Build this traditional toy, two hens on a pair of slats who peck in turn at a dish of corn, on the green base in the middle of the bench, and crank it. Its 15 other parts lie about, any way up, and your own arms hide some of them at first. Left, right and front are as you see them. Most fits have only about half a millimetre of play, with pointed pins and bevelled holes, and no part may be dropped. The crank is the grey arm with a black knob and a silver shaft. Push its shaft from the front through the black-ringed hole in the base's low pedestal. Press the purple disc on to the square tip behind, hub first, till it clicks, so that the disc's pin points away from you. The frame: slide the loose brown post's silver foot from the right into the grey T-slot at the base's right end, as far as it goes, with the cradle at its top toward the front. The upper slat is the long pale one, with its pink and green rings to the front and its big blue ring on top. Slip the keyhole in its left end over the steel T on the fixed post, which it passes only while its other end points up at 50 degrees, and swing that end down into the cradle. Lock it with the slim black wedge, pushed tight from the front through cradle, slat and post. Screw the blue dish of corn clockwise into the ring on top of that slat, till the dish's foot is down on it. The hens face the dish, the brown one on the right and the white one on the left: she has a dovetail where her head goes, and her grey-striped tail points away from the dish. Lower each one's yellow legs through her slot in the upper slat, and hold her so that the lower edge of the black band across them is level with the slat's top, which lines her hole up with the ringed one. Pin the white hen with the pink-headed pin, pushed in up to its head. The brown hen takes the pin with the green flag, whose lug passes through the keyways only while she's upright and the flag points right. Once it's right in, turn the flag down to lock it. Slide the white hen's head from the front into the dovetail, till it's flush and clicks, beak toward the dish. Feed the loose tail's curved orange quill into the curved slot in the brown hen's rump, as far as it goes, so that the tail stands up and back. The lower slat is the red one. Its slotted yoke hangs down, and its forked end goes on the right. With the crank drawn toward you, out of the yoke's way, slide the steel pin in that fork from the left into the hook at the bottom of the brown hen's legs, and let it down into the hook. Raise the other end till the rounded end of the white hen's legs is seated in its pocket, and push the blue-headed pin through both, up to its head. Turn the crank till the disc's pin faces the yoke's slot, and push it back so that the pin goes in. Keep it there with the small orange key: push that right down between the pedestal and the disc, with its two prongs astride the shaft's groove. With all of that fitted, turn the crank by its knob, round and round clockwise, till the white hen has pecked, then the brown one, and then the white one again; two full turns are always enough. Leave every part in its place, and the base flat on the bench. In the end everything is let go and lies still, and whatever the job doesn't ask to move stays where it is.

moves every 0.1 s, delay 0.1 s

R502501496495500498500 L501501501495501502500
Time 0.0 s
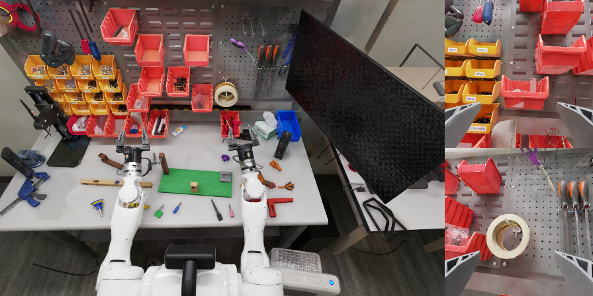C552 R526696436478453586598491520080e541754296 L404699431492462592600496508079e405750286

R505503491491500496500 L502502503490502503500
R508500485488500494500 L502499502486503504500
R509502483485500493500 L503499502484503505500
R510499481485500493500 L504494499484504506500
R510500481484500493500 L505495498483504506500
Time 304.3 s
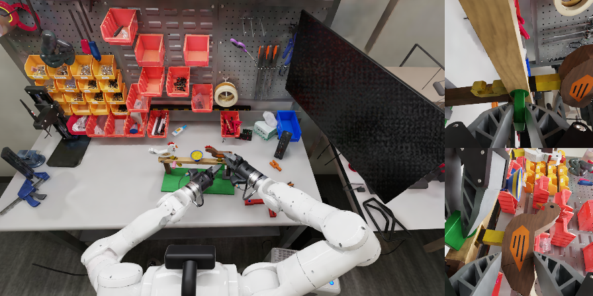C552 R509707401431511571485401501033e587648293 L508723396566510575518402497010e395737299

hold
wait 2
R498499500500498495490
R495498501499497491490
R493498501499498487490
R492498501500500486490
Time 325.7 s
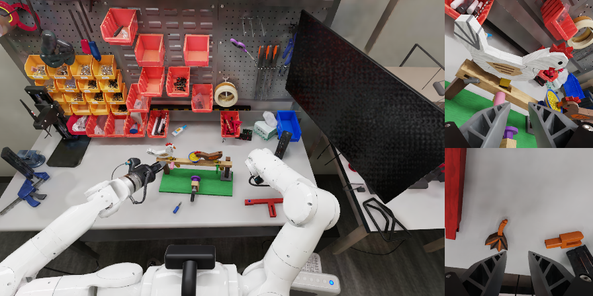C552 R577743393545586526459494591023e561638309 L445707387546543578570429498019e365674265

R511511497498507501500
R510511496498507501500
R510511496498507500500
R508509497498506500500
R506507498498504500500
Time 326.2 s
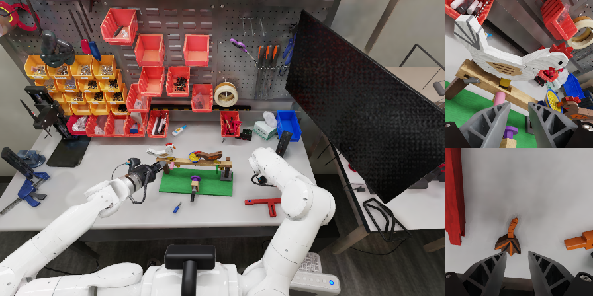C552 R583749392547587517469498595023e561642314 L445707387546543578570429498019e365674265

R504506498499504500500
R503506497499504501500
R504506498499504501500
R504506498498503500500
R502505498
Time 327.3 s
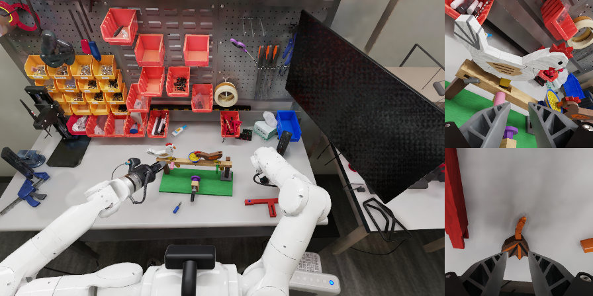C552 R587752391548587512475501597023e561645317 L445707387546543578570429498019e365674265

hold
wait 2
R500508500501501501500
R500514501
R501517499
R501512500
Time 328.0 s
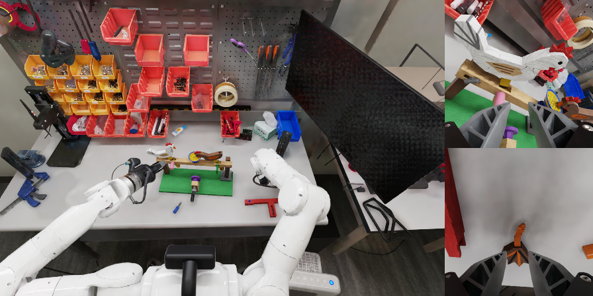C552 R587755391548587512476500597023e561646318 L445707387546543578570429498019e365674265

R501509500
R501508500
R501508500
R501508500
R501508501
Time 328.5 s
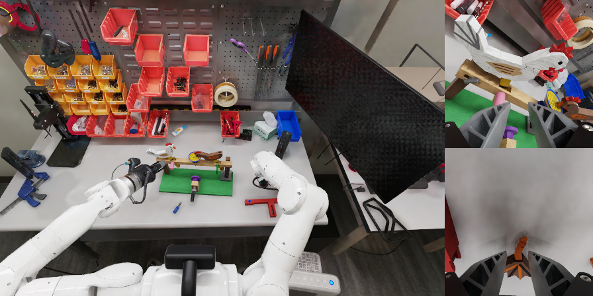C552 R587760391548587512476500597023e561649320 L445707387546543578570429498019e365674265

R501507501
R501504501500500500477
R501501500500500500477
R500499501500500500489
R500499501500500501493
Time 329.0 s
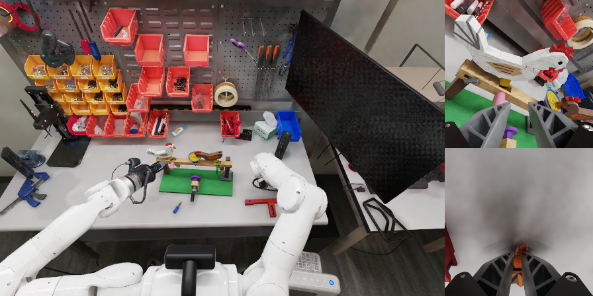C552 R587762391548587511476500597008e561650321 L445707387546543578570429498019e365674265

R500500501500500501493
R501500500500500500493
hold
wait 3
R499486500
R498472501501499500493
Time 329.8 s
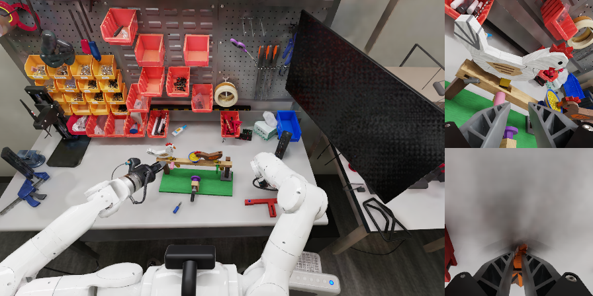C552 R587762390547587511476501597008e561649320 L445707387546543578570429498019e365674265

R491466507503493498493
R484467509504488496493
R484476507504490496493
R481477508505488496493
R478475510505485494493
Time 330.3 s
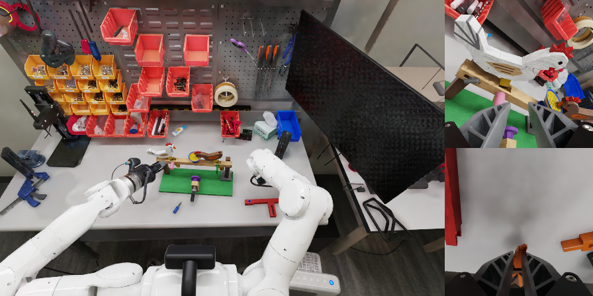C552 R581748393549585522464497593008e560641314 L445707387546543578570429498019e365674265

R482480508504489496493
R482480508505489496493e499490489
R479477509506486495493
R481482507504489497493
R481480507504488496493 L503489495502501504535
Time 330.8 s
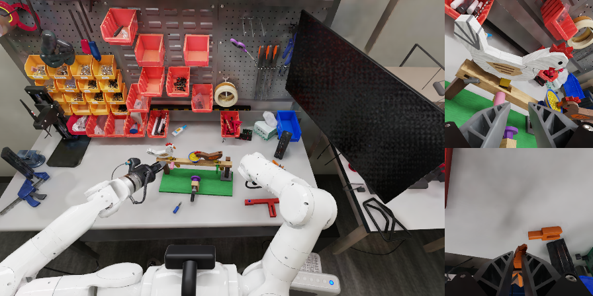C552 R571738397548579539444493583008e558635307 L445707387546543578570429498019e365675265

R475475509506484494493 L506478491503501508535
R470472508507482493493 L511463486506501511522e496520511
R471473506507482493493 L515456484507502513505e495539524
R474476504506484494493 L517454484508503512500
R477479502505486495493 L518455484508503515500e512441490
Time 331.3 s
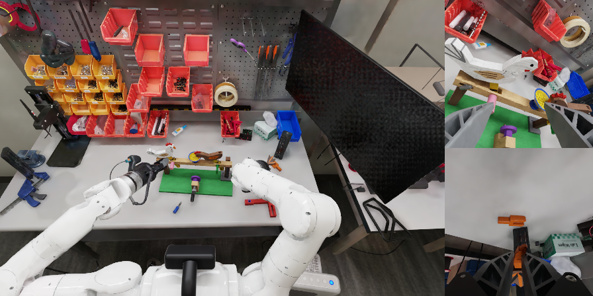C552 R559726401542569559423493563008e555629300 L447696382539546580580441495053e365682270

R481483502504488496493 L519453486509504511500e515408464
R481484501504488496493 L511459485507501513500e519386444
R480484501505487495493 L512454484508501515500e524378434
R481485500505488496493 L513458487508502511500e524375416
R479483498505487495493e505496485 L507478494510511521500e518379393
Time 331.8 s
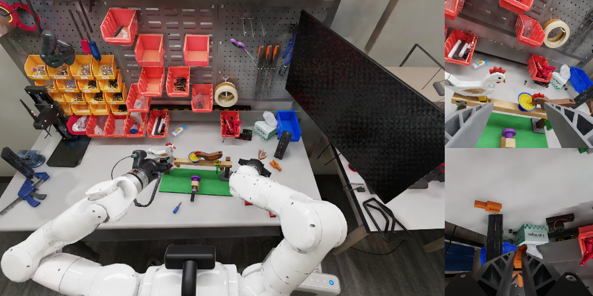C552 R548718401532561572410495544008e554625292 L453678375532545583591460487053e368686290

R475479497506484494493 L503492498513519534500e511380376
R471478497507482494493 L500498500514520537500e508381370
R471479496507482494493 L501498500515520537500e506383371
R473480495506483494493 L500499499515520538500e505385372
R473479496506483494493 L499501499514520538500e504387375
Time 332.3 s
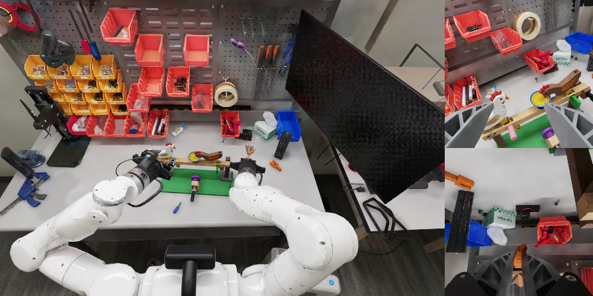C552 R535708400514550585401502515008e556623283 L455673375533542585587522456053e369686295

R473480495507482494493 L497506497513522548500e509387386
R473481494507482494493 L496510496513524561500e517385400
R473481492506483494493 L492517495514524573500e523381407
R473481492506483494493 L486524495517524583500e528377408
R473482491506483494493 L478530497520522591500e531372403
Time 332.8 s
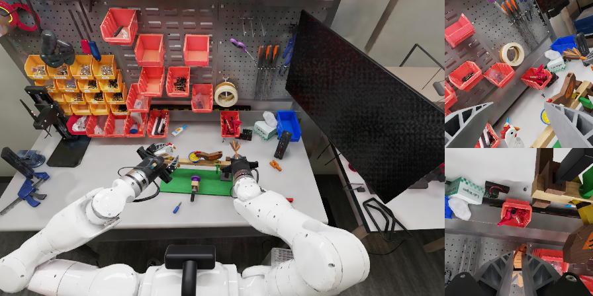C552 R520699397490540591402512484008e557622274 L461667375546528584563557447053e366686284

R474483490507483495493 L470533500524522598500e534367396
R474484489507483495493 L466532503517516589500e543351391
R474485487506483494493 L462531507510510580500e551336387
R473485486506483494493 L463526511501504572500e564316381
R473485486507483494493e509503491 L465517514494498562500e577298373
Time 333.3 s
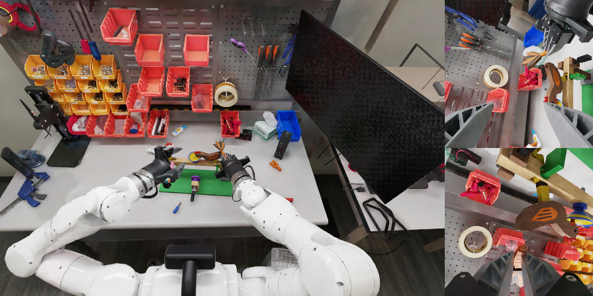C552 R505691391465533588414525456008e559622268 L470668370553537577506588454053e369686294

R473486484507483494493e509504493 L475506514486494551500e588282363
R473486483507483495493 L493494508480492539500e598267353
R474486482507483494493 L516483499476491528500e604255341
R476488483506483494493 L527480494472491529500e614246340
R485491490504490497493 L528480494471492530500e616244342
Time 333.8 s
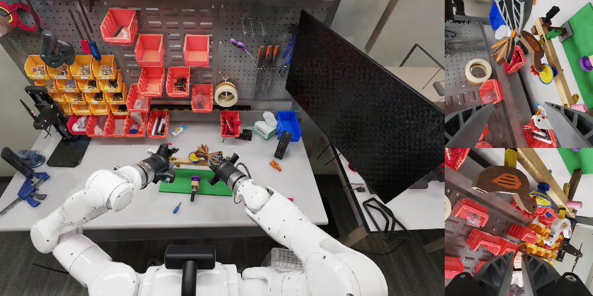C552 R491685382442528577435540436008e562623265 L463673374540553575470585457053e377687308

R488492493503492498493 L534478493468492534500e629239349
R485493490504490497493 L536476493466491536500e637235352
R486492491504491497493 L537475492464491539500e645233355
R489495492503493497493 L540474492462491540500e652231359
R493496495502496499493 L540474492462491541500e653230359
